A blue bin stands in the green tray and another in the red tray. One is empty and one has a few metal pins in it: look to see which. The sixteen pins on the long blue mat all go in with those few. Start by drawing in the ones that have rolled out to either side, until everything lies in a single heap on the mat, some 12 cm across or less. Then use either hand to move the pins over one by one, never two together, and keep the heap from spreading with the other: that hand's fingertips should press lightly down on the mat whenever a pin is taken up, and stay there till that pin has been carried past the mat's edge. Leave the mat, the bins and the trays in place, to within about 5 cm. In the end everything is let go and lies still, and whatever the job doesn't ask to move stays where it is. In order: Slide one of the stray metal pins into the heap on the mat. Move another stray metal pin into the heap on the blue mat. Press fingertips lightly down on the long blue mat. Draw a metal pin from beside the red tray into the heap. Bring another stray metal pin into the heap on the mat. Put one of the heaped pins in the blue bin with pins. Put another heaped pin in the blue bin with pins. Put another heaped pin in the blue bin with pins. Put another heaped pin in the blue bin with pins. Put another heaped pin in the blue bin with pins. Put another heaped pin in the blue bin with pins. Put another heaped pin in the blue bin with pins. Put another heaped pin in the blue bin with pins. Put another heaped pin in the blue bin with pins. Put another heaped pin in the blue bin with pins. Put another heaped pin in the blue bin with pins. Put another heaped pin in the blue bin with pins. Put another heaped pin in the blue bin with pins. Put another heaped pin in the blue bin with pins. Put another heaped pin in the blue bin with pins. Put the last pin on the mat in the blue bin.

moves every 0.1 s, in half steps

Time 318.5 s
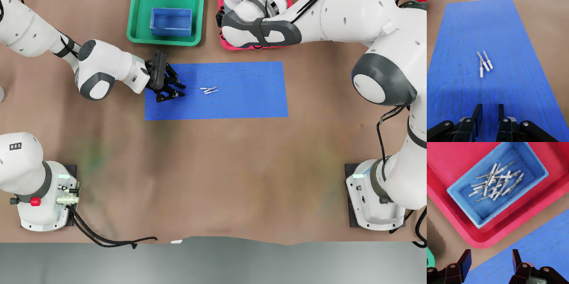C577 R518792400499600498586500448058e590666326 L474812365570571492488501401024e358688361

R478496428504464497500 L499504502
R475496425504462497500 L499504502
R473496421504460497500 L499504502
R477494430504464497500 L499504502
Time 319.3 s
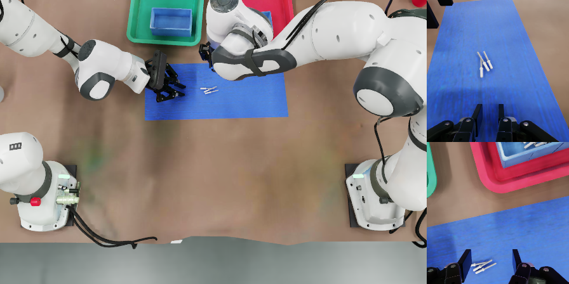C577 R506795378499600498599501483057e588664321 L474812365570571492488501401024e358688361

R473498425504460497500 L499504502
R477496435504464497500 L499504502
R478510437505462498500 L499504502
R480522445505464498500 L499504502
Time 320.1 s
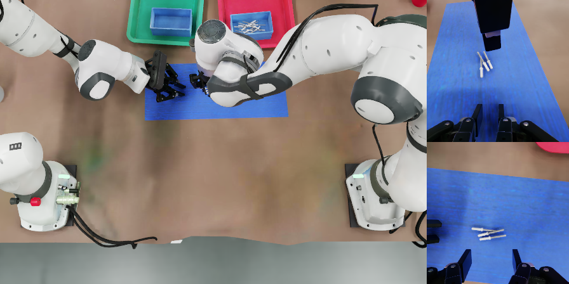C577 R500800362500600498599501515057e585665318 L474812365570571492488501401024e358688361

R498532504505480498500 L499504502
R498532504505482498500 L499504502
R496526503503484499500 L499504502
R496522503503486499500 L499504502
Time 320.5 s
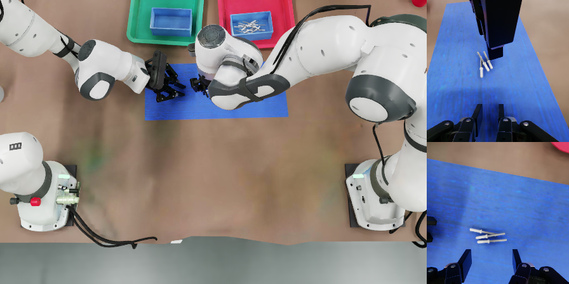C577 R500805362500600499598501522057e583667320 L474812365570571492488501401024e358688361

R496518503503490499500 L499504502
R495518504503494499500 L499504502
R497518505 L499504502
R497514505 L499504502
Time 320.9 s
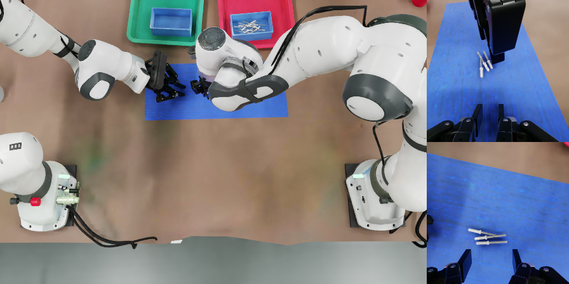C577 R500808361500600498597501524057e583668321 L474812365570571492488501401024e358688361

R496508507 L499504502
R496502507 L499504502
R496500507 L499504502
R495498509 L499504502
R495500509 L499504502
R496500507 L499504502
R496500507 L499504502
R496500507 L499504502
R496500507 L499504502
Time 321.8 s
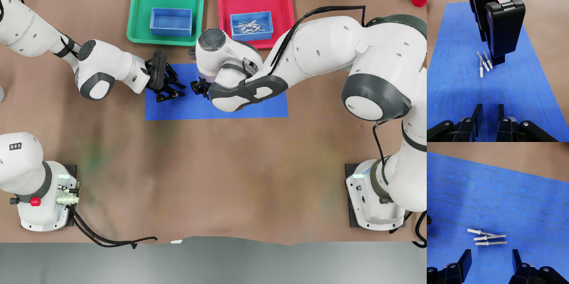C577 R500808361500600498597501525057e582669321 L474812365570571492488501401024e358688361

R496500507 L499504502
R496500507 L499504502
R494500506 L499504502
R495500504 L499504502
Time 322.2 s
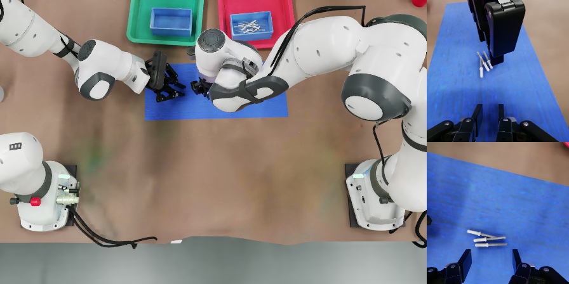C577 R500808362500600500596500526057e582669321 L474812365570571492488501401024e358688361

R496500503 L499504502
L499504502
L499504502
L499504502
L499504502
L499504502
L499504502
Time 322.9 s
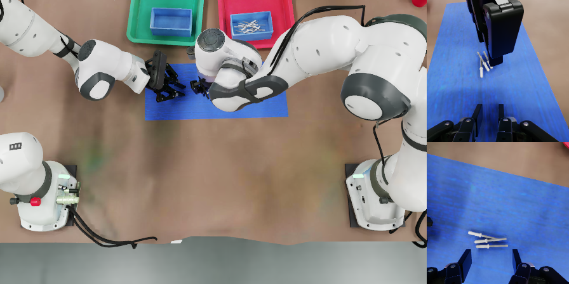C577 R499808362500600500597500526057e582669321 L474812365570571492488501401024e358688361

L499504502
L499504502
L499504502
L499504502
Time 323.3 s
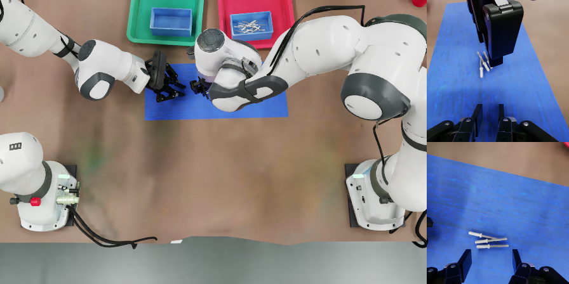C577 R499809362500600500597500525057e582669321 L474812365570571492488501401024e358688361

R499506502 L499504502
R499512502 L499504502
R499512502 L499504502
R499514502 L499504502
R498512504 L499504502
